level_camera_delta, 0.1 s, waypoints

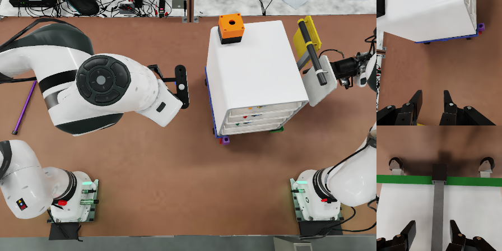R 507 836 535, -92 39 -8, 11 5 -99, 55. L -75 574 316, 13 90 42, 9 41 -91, 35. Camera 1039, 0 93 36, 100 1 0

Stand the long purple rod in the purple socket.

R469523496493499505501 L391470566471450485503
